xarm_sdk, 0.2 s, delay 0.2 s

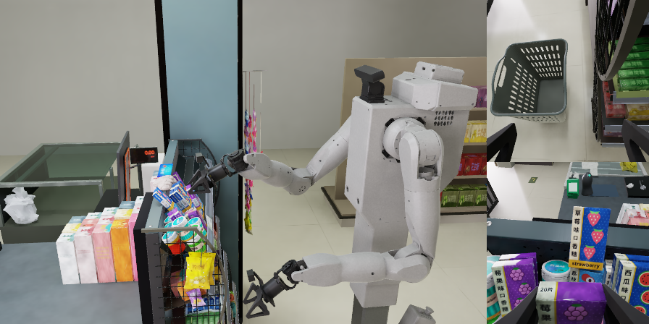R 784 31 203, 88 8 -46, 9 -100 -1, 51. L 600 280 -161, 78 6 -62, -3 -99 -14, 89. Base. Camera 768 1517 846, -11 -93 -34, -99 12 0
right.set_servo_cartesian([784.2, 31.5, 203.5, -178.4, -62.6, 3.6])
right.set_gripper_position(483)
left.set_servo_cartesian([600.4, 279.9, -161.2, -167.0, -50.6, -12.1])
left.set_gripper_position(843)
base.move(0.0, 0.0, 0.0)

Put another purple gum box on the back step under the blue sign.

right.set_servo_cartesian([708.3, 24.1, 193.0, -180.8, -66.8, 10.8])
right.set_gripper_position(380)
left.set_servo_cartesian([600.4, 279.9, -161.1, -167.0, -50.5, -12.1])
